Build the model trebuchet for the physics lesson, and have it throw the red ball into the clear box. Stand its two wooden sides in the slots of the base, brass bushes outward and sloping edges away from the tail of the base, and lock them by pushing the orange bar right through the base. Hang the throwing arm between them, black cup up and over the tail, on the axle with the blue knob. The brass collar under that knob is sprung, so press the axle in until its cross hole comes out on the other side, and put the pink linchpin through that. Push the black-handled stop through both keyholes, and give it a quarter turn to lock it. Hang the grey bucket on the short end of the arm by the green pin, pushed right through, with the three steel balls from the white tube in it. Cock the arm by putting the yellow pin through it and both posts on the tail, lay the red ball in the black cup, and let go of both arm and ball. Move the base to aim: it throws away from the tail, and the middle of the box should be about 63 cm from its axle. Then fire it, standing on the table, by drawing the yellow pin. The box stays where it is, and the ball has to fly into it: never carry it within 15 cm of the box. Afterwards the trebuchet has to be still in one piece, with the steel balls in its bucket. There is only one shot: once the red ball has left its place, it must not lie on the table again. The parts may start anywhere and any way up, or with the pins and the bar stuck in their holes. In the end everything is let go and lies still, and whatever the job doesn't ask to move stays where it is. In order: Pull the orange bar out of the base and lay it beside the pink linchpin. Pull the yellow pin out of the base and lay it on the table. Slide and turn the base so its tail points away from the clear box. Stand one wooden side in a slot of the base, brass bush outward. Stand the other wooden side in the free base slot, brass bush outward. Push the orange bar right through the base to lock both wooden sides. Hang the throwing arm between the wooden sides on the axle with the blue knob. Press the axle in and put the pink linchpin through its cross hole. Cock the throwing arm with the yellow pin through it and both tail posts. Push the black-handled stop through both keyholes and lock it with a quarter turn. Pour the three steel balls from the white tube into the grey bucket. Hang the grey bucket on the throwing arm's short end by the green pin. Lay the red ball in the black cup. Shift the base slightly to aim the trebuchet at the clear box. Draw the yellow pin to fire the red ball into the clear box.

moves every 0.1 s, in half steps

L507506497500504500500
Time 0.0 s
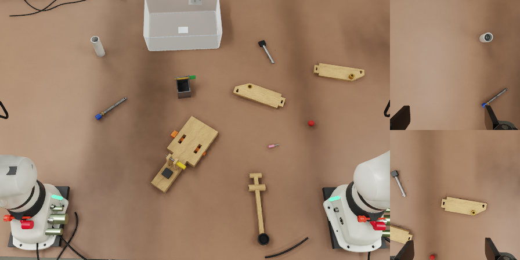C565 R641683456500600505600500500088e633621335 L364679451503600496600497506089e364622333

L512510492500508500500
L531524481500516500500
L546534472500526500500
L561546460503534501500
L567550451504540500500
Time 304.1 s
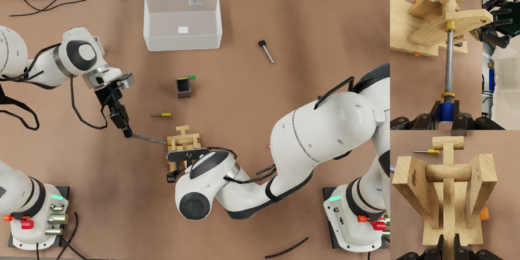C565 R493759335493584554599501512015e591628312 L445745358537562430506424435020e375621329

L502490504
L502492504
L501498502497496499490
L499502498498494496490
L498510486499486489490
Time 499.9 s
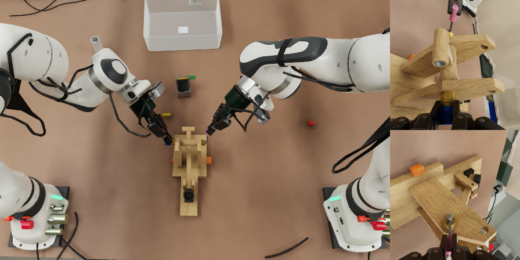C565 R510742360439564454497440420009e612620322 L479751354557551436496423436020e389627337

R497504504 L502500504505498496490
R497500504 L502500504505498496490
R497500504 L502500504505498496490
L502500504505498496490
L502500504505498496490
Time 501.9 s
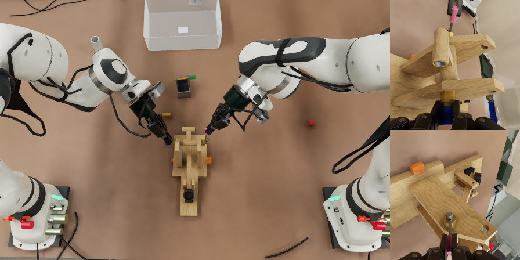C565 R509742360438564454498440420009e611620322 L479751354557551436496423436020e389627337

R505498496 L502500504505498496490
R505500497 L502500504505498496490
R504502498 L502500504505498496490
R504504500 L502500504505498496490
R503504501 L502500504505498496490
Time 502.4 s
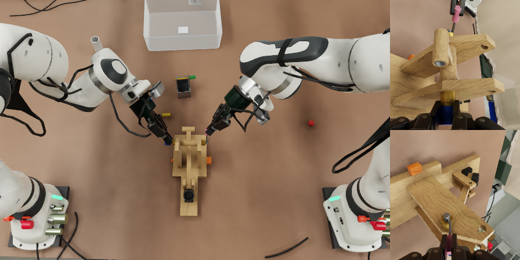C565 R510742359438563454498440420009e612620322 L479751354557551436496423436020e389627337

R502504504 L502500504505498496490
R502502504 L502500504505498496490
L502500504505498496490
L502500504505498496490
R500500504 L502500504505498496490
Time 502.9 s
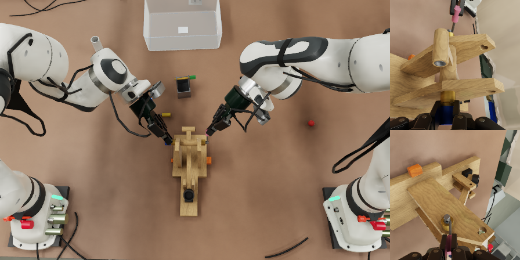C565 R510742359439564454498440420009e612620322 L479751354557551436496423436020e389627337

R500500504 L502500504505498496490
L502500504505498496490
L502500504505498496490
L502500504505498496490
L502500504505498496490
L502500504505498496490
R497502504 L502500504505498496490
R496502506 L502500504505498496490
R496502506 L502500504505498496490
R495502504 L502500504505498496490
R495504504 L502500504505498496490
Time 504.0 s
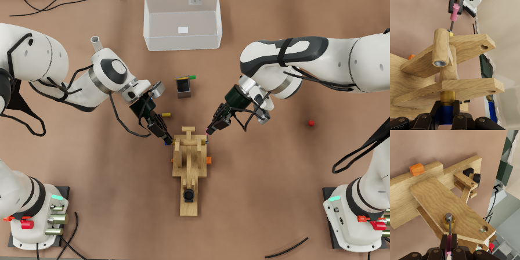C565 R510742360438564454497440420009e612620322 L479751354557551436496423436020e389627337

R496504502 L502500504505498496490
R496504502 L502500504505498496490
R496506502 L502500504505498496490
R496506502 L502500504505498496490
R498506501 L502500504505498496490
R498504501 L502500504505498496490
L502500504505498496490
L502500504505498496490
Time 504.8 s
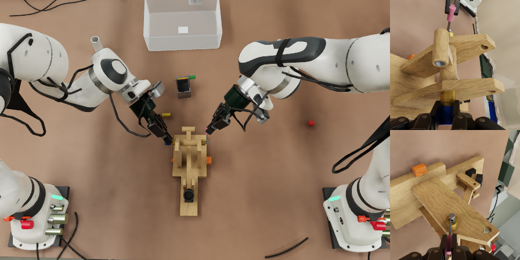C565 R510743361439565455497441419009e611620322 L479751354557551436496423436020e389627337

R498496496 L502500504505498496490
R498496496 L502500504505498496490
R499496498 L502500504505498496490
L502500504505498496490
L502500504505498496490
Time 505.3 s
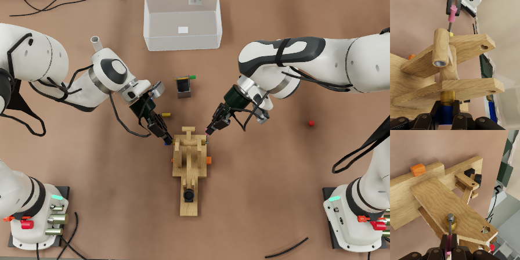C565 R510743360439564454497440420009e611620322 L479751354557551436496423436020e389627337

L502500504505498496490
L502500504505498496490
R499498498 L502500504505498496490
L502500504505498496490
R500500496 L502500504505498496490
R500500496 L502500504505498496490
R501502493 L502500504505498496490
R501502493 L502500504505498496490
R501502493 L502500504505498496490
R501502493 L502500504505498496490
R501502493 L502500504505498496490
R501502493 L502500504505498496490
R502502495 L502500504505498496490
R502502495 L502500504505498496490
L502500504505498496490
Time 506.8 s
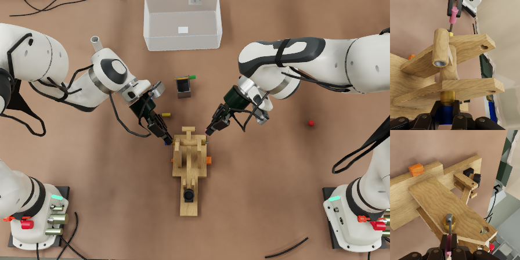C565 R509743360439564454497440420009e611620322 L479751354557551436496423436020e389627337

L502500504505498496490
L502500504505498496490
L502500504505498496490
L502500504505498496490
L502500504505498496490
L502500504505498496490
R503502501 L502500504505498496490
L502500504505498496490
R503502501 L502500504505498496490
R503504501 L502500504505498496490
R503504501 L502500504505498496490
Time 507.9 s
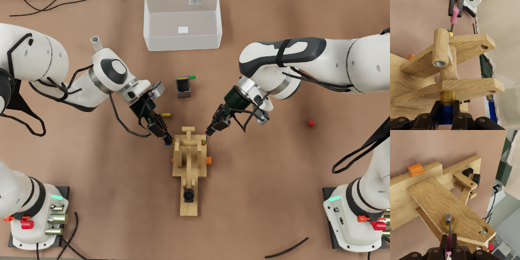C565 R510743359438564454498440420009e611620322 L479751354557551436496423436020e389627337

R503504501 L502500504505498496490
R503504501 L502500504505498496490
R503504501 L502500504505498496490
R503504501 L502500504505498496490
R503504501 L502500504505498496490
R503504501 L502500504505498496490
R503504501 L502500504505498496490
R501504502 L502500504505498496490
R501504502 L502500504505498496490
R501504502 L502500504505498496490
R501504502 L502500504505498496490
R501504502 L502500504505498496490
R501504502 L502500504505498496490
R501504502 L502500504505498496490
R502504504 L502500504505498496490
R502504504 L502500504505498496490
R502504504 L502500504505498496490
R501504502 L502500504505498496490
R500504500 L502500504505498496490
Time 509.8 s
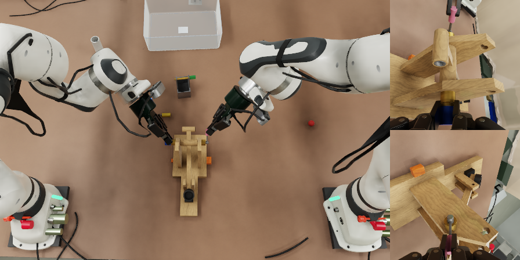C565 R510743360438564454497440420009e611620322 L479751354557551436496423436020e389627337

L502500504505498496490
L502500504505498496490
L502500504505498496490
L502500504505498496490
L502500504505498496490
L502500504505498496490
L502500504505498496490
L502500504505498496490
L502500504505498496490
L502500504505498496490
L502500504505498496490
L502500504505498496490
L502500504505498496490
L502500504505498496490
L502500504505498496490
R500496504 L502500504505498496490
R499490507 L502500504505498496490
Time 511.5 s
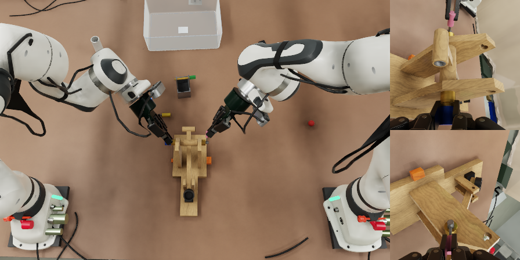C565 R510745359440565453497440420009e610621322 L479751354557551436496423436020e389627337

R498490510 L502500504505498496490
R498490510 L502500504505498496490
R498496505 L502500504505498496490
R498502501500500500491 L502500504505498496490
R500504500 L502500504505498496490
R499506498 L502500504505498496490
R500506496 L502500504505498496490
R499508494 L502500504505498496490
R498510492 L502500504505498496490
R498512490 L502500504505498496490
R498514490 L502500504505498496490
R498516490 L502500504505498496490
R499518489 L502500504505498496490
R499518489 L502500504505498496490
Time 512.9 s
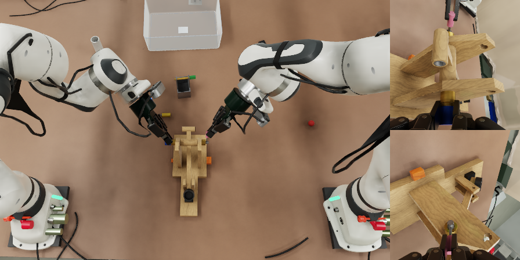C565 R510745359439564454498440420009e610621322 L479751354557551436496423436020e389627337

R499518487 L502500504505498496490
R499518487 L502500504505498496490
R499518487 L502500504505498496490
R499518487 L502500504505498496490
R499516487 L502500504505498496490
R499516487 L502500504505498496490
R499516487 L502500504505498496490
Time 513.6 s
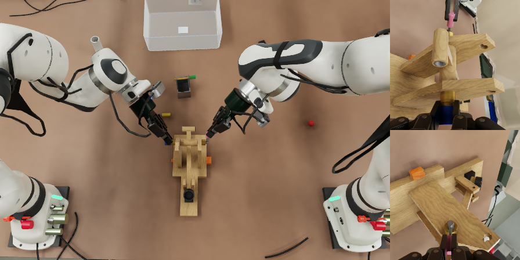C565 R510745359439564454498440420009e609621322 L479751354557551436496423436020e389627337

R499516489 L502500504505498496490
R499516489 L502500504505498496490
R500514491 L502500504505498496490
R500508496 L502500504505498496490
L502500504505498496490
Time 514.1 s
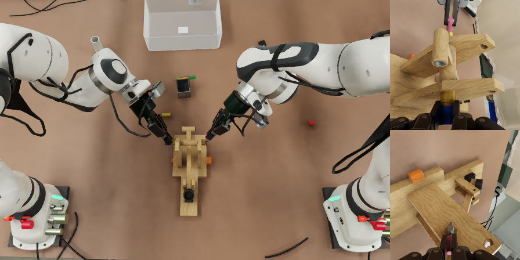C565 R510747357439564453498440420009e608621322 L479751354557551436496423436020e389627337

L502500504505498496490
L502500504505498496490
R502502499500500500515 L500502504505498496516
R501500502500500500515 L501502506505498496516
R498500501500500500514 L494502505505498496516
R491492504500500500506 L491498513505496496508
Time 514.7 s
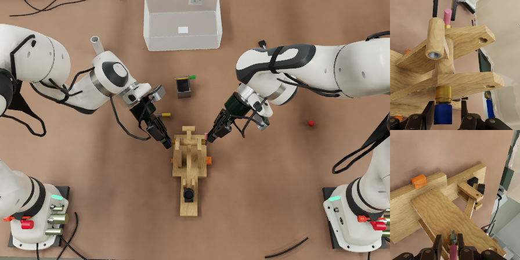C565 R511750357441566453497440420023e607622322 L478753351555551434497422437036e389627338

R486480504 L492490526507494492500
R482472504 L496484533507494492500
R482468504499502507500 L499482536509494491500
R480468505499502507500 L499480536509494491500
R482468504499502507500 L499480536509494491500
R482468504499502507500 L499480536509494491500
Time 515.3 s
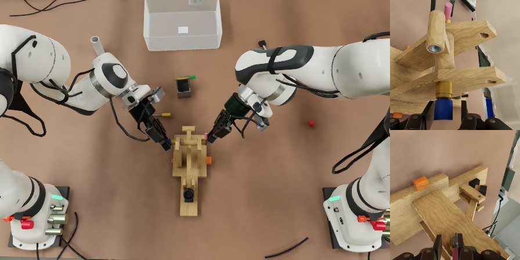C565 R511751357441566454496440420023e606622322 L477754351555551434496422437036e389627338

R483470501 L500480533507494492500
R488474499 L504482527506494495500
R494480496 L505486515505496496500
R500486496 L507492506
R503494496 L506498499
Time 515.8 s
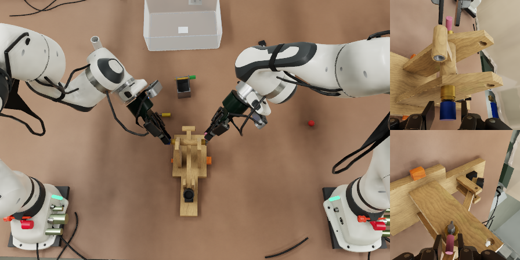C565 R509747358439564454498441420023e607621322 L477751355558551437495425434036e387627337

R505500496 L504504498
R507504497 L503506496
R505504497 L500506496
R504502498 L500506496
L500506496
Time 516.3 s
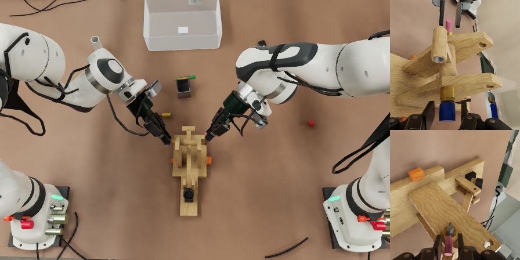C565 R509747357439564454498440420023e607621322 L477751355559551437495425435036e387626337

L501506497
L502504499
L503504501
hold
hold
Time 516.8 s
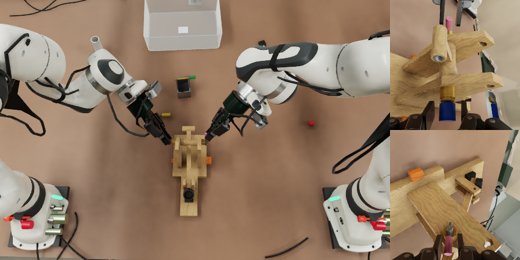C565 R509747357439564454497440420023e608621322 L477751355558551437495425434036e387626337

hold
L498498505498500501518
L494494510498500501518
L484486518498500501515
L473478528498500501505
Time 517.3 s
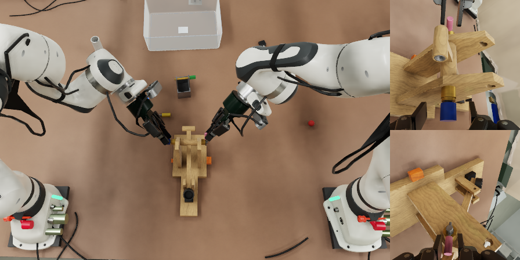C565 R509747357439564454497440420023e608621322 L477751356559552438496425434055e387626337

L463470530496502506500
L456462525494504510500
L458462504488508521500
L464464484483510530500
L471472461479512541500
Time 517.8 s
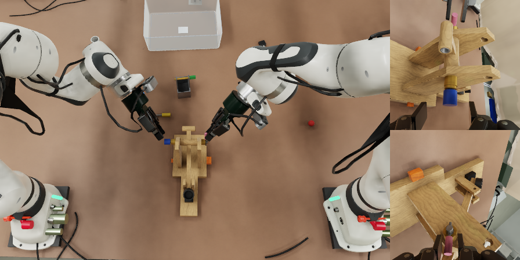C565 R509747357439564454497440420023e608621322 L472749358553554435501423437055e385625336

L479478446478512548500
L481480436478512552500
L483478431480512556500
L478474435485512558500
L474472439489510561500
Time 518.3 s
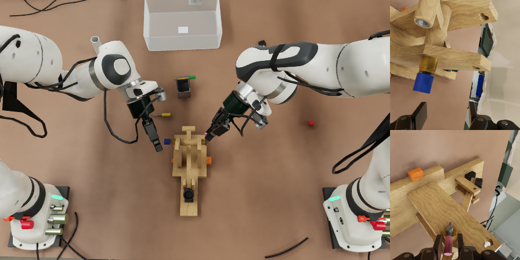C565 R509747357439564454497440420023e608621322 L470747345532559426522419445055e386625332

L470468446493510561500
L467466449496508562500
L465468454500506562500
L463470458503506563500
L461474463507506563500
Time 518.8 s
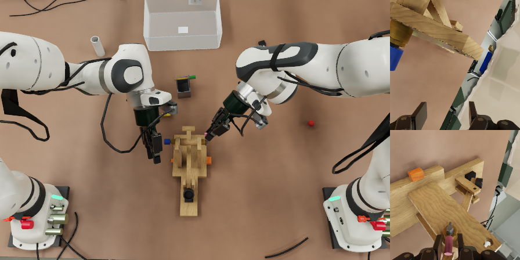C565 R509747358439564454497440420023e608621322 L466744334507565424546430445055e386624328

L461478468509506562500
R505496502 L459482473516504561500
R509492505 L458484478519504560500
R519482513 L458486482523504558500
R526472519499498498500 L458486486525502559500
